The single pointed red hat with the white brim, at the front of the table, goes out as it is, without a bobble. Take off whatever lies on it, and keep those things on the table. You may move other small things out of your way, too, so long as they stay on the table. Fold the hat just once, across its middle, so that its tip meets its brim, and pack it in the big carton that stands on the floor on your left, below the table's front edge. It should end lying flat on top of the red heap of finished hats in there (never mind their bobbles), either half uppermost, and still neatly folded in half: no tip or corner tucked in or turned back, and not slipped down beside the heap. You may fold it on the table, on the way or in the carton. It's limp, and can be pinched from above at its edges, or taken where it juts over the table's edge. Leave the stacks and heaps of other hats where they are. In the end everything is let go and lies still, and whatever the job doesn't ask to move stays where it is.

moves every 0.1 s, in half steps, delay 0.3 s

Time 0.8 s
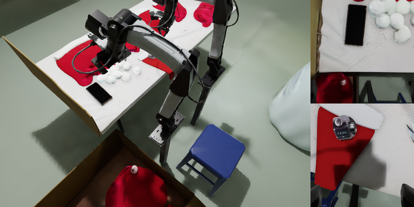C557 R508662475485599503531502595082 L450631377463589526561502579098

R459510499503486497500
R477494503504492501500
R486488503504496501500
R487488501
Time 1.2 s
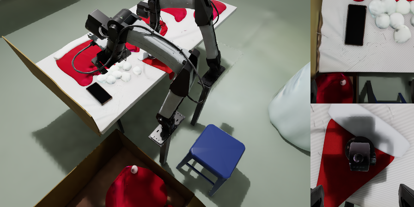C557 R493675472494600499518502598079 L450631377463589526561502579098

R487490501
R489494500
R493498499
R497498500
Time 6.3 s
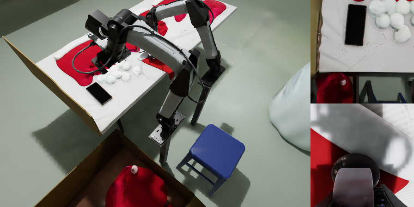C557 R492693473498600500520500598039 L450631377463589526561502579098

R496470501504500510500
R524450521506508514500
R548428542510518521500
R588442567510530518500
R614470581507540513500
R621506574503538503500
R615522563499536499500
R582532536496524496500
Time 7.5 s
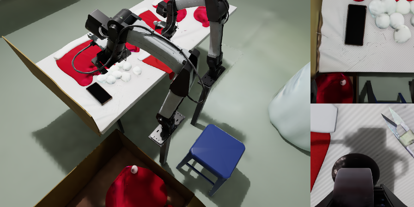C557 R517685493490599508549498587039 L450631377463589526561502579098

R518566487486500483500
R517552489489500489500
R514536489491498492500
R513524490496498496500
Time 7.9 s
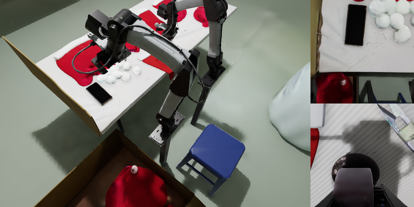C557 R519690493493600505551499586039 L450631377463589526561502579098

R513522493496500496500
R513522493496500496532
R513522490496498496532
R511520491496498496517
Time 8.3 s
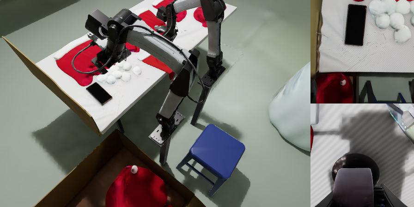C557 R519692492496600503551500586039 L450631377463589526561502579098

R510516493496498496500
R506510497
R503508497
R500504497
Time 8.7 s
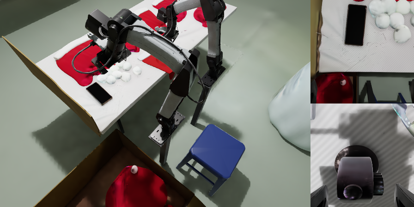C557 R520694492497600502551500586070 L450631377463589526561502579098

hold
hold
hold
R497482500504500504500
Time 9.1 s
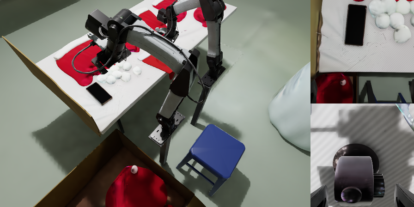C557 R521695491498600501550500586070 L450631377463589526561502579098

R494464503509500508500
R491416494519500521500
R489370486530500532500
R491382435523508531495
R494422381511516520495
R495480349482544504490
R493504347460572497490
R494504387462578499490
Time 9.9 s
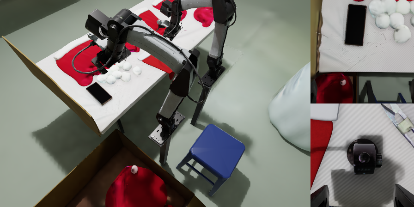C557 R519679482483598511549498587066 L450631377463589526561502579098

R492498414467572502490
R495494451479550502490
R498490470487530501490
R500488483493518501490
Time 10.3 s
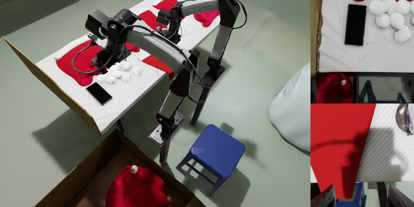C557 R518681464488599500568508573053 L450631377463589526561502579098

R501490487496510501490
R501490487497506503490
R501490490499504501492
R503490491
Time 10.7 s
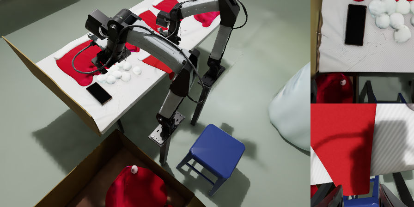C557 R517682460487599496579513560035 L450631377463589526561502579098

R501490496
R499490499
R500494500
hold
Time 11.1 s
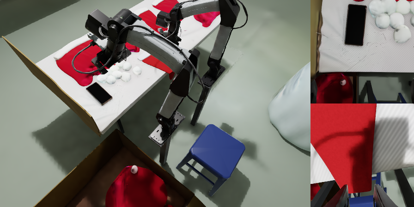C557 R518681459488599495580513558028 L450631377463589526561502579098

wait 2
R500516500497498494500
R501534499496498487500
R507558496491498477500
R511580494487498470500
R513580496487498470500
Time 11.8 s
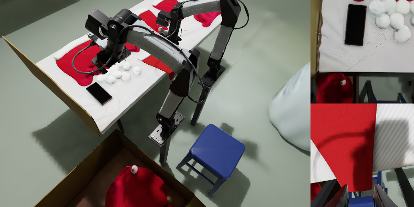C557 R518681458488599495580513558028 L450631377463589526561502579098

R514572494489500472500
R514560494490498476500
R511554494491500480500
R506536497494500486500
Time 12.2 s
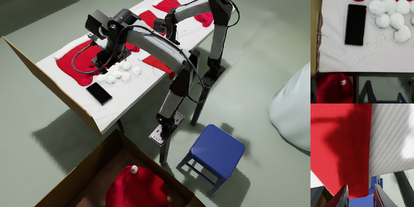C557 R519691458501599489581506558028 L450631377463589526561502579098

R504524499497500492500
R500516500497498494495
R500514500499500496495
R500514500499500496495
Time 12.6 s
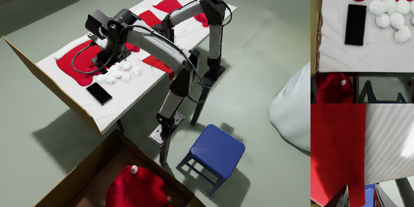C557 R521697457509598485582501558028 L450631377463589526561502579098

R500514500499500496495
R499510501497500497495
R499506501499500499495
R496502501500500500495
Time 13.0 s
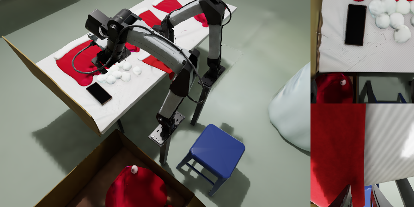C557 R521698457511598485582500558020 L450631377463589526561502579098

R496500501501500501495
R496500504501500501495
R497498503501500501495
R497498503500500500495
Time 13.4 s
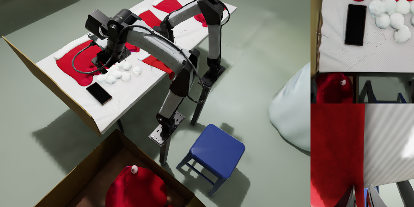C557 R522699456512598484582499558014 L450631377463589526561502579098

R497498503500500500495
R497498503501500501495
R497498503501498501495
R499498501501500501508
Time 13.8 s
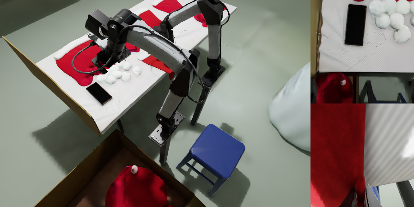C557 R521699456512598484582500558009 L450631377463589526561502579098

hold
hold
hold
R497488503510500510490 L507510513500512500500
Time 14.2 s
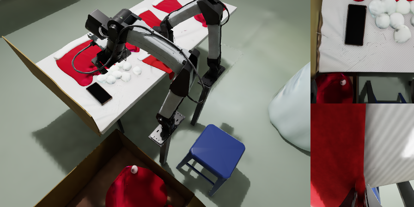C557 R521699456512598484582500558009 L450631377463589526561502579098

R496478504519500521492 L514522525499522499500
R496464507530500532493 L533546558499550499500
R504454507538500538493 L551562585499576499500
R504458513544502541493 L564572600500592497500
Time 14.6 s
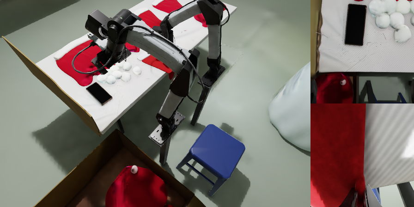C557 R519698457506599487581503558009 L451633378465590526562502578098

R504466518545504539493 L568572604500600497500
R503478523547508538493 L571570610501600499500
R500484528548508539493 L570574614501600496500
R504494530550508541493 L570574617500594494500
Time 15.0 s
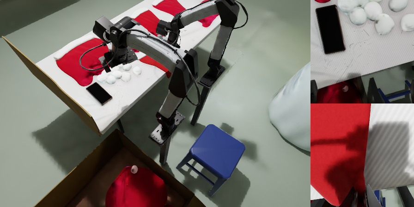C557 R516691458482598505578511561009 L457643390477591534585502553098

R507500532551510542493 L569568618501590493500
R507506532553510541493 L570560620503582494491
R509510534553510538493 L567552623506578494491
R513514532547510529493 L563536630510572496490
